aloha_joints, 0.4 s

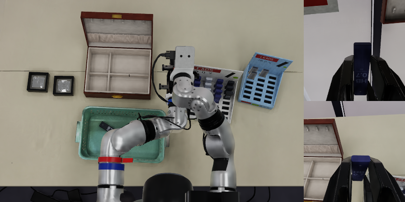R joints -98 -21 23 36 93 56 -64, 450 -29 283, 86 7 -50, 4 -100 -7, 19. L joints -104 19 -104 18 76 22 -70, 439 -25 228, 100 3 -5, -2 100 8, 19. Camera 1 35 1367, 28 1 -96, 3 -100 0
[-1.808, 0.338, -1.818, 0.308, 1.327, 0.378, -1.222, 0.24, -1.702, -0.368, 0.407, 0.627, 1.616, 0.985, -1.126, 0.24]

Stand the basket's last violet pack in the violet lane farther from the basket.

[-1.808, 0.339, -1.818, 0.308, 1.327, 0.379, -1.218, 0.74, -1.701, -0.366, 0.406, 0.627, 1.617, 0.981, -1.136, 0.10]
